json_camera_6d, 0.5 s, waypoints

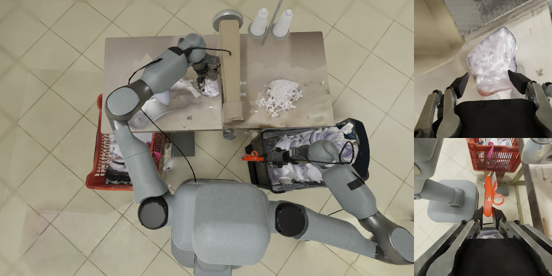R 258 102 1073, -57 14 81, -1 -99 16, 21. L -6 -274 1134, 12 22 97, -32 93 -17, 82. Camera 1138, 0 -16 -99
{"right": {"position": [0.258, 0.102, 1.073], "rotation": [-0.823, -0.085, -0.562, -0.011, -0.986, 0.165], "gripper": 0.021}, "left": {"position": [-0.006, -0.274, 1.134], "rotation": [0.941, 0.284, -0.185, -0.315, 0.934, -0.170], "gripper": 0.082}}

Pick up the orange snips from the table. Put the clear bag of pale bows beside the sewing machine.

{"right": {"position": [0.259, 0.102, 1.073], "rotation": [-0.821, -0.092, -0.564, -0.001, -0.987, 0.161], "gripper": 0.000}, "left": {"position": [-0.010, -0.286, 1.147], "rotation": [0.956, 0.261, -0.134, -0.281, 0.946, -0.162], "gripper": 0.040}}
